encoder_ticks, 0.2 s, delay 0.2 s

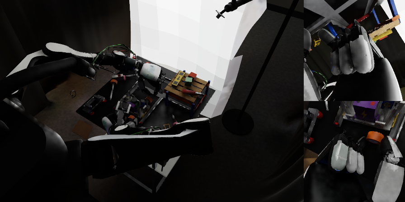R joints -46 -74 30 -101 -28 -69, 309 -23 27, 66 -27 -70, 7 -91 42, 31, tips 36 99 70, 38 43 76, 23 74 6, 39 72 -7, 54 70 -19. L joints 26 -93 109 76 -46 -12, 489 -25 35, -58 -44 -69, 45 -88 18, 14, tips 36 -93 72, 35 -53 74, 19 -74 13, 34 -73 -1, 49 -73 -14. Camera -164 -429 899, 55 34 -77, 53 -85 0
1528,1204,2388,894,1724,1264,31,36,99,70,38,43,76,23,74,6,39,72,-7,54,70,-19,2339,995,3286,2916,1521,1916,14,36,-93,72,35,-53,74,19,-74,13,34,-73,-1,49,-73,-14

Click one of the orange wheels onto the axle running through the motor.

1547,1200,2408,936,1735,1234,0,36,99,70,38,42,76,23,74,6,39,72,-7,54,70,-19,2331,980,3294,2947,1531,1894,11,36,-94,72,35,-52,75,19,-74,13,34,-73,-1,48,-73,-14
